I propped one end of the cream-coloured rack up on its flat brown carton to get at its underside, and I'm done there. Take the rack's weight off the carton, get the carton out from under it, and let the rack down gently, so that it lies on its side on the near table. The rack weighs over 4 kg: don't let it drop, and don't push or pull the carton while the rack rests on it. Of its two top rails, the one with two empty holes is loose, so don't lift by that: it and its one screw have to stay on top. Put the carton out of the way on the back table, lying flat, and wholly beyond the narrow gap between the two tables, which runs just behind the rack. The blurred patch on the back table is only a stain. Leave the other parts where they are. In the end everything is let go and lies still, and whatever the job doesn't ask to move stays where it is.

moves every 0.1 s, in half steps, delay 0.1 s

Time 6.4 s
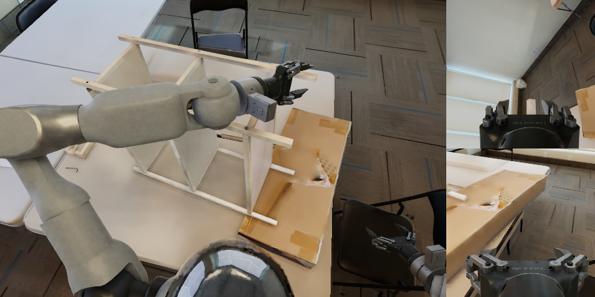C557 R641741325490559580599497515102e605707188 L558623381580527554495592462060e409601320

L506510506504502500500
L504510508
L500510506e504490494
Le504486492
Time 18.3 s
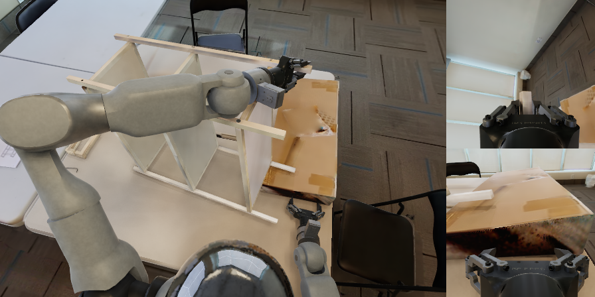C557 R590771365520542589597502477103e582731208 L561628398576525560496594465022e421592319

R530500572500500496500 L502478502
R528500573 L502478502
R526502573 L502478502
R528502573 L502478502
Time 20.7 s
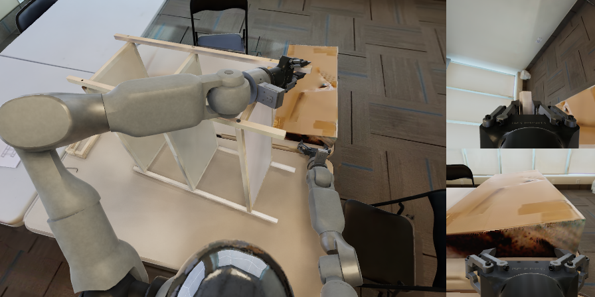C557 R610771437520541589598500478103e587719282 L561628398576525560496594465022e421592319

R511502513 L502478502
R509502514 L502478502
R507502514 L502478502
R504502508 L502478502
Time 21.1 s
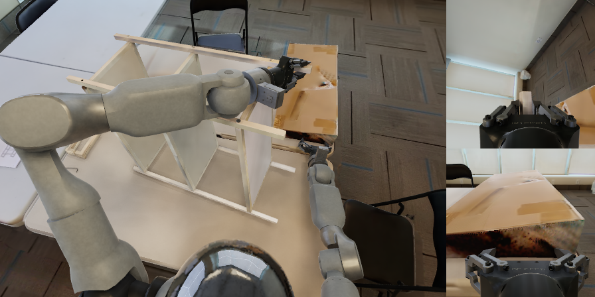C557 R612771440520541589598499478103e587716286 L561628398576525560496594465022e421592319

R504504502 L502478502
R502504498 L502478502
R502504498 L502478502
L502478502
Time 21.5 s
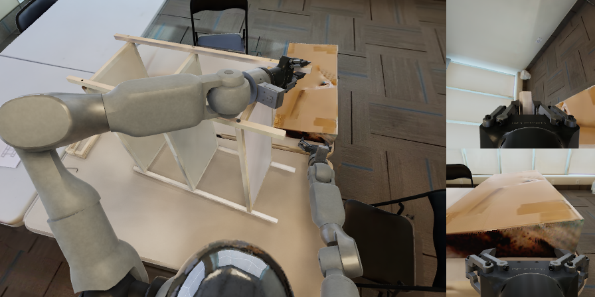C557 R612771441520541589598499478103e587715287 L561628398576525560496594465022e421592319

L502478502
L502478502
L502478502
R507500488 L504480502
R513496475 L506482502
R522488465 L510490499
R524482461 L516496497504500498490
R520476461 L522506493506500500490
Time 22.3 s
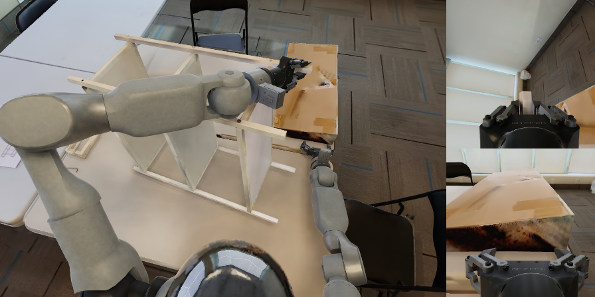C557 R614771435520542589598499478103e589718281 L562628398576525560496594466022e422592319

R518476461 L525512489504500502490
R516472463 L531520484504502504490
R516470463e533506454 L533524484
R516468463e531504454 L535526484504502504490
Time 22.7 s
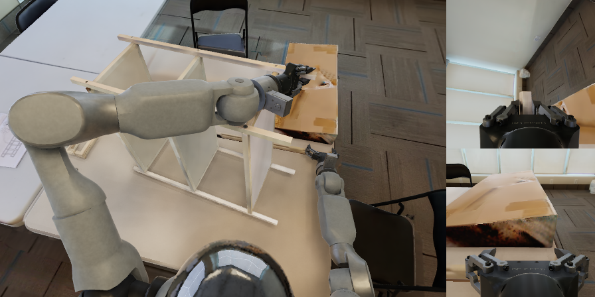C557 R617767428520542589598499478103e594721272 L566633397575526561494594467022e426592320

R512468463 L535528484504502504490
R510470465 L533526486504500504490
R510468467 L529524488504500504490
R510470471 L527524486
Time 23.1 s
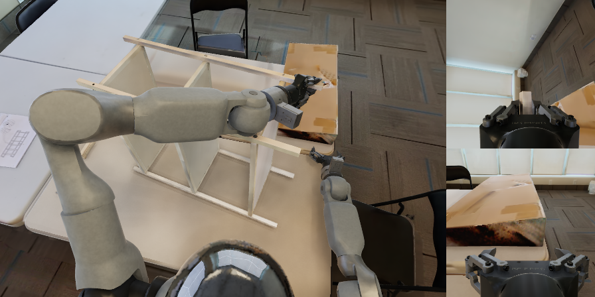C557 R620762420520542589598499478103e599722264 L572640394574528561490595469022e433591322

R509472475 L525522489504500502490
R507476480 L524522491504500502490e532492498
R507478482 L522520491504500502490e530492496
R503486490 L512506495
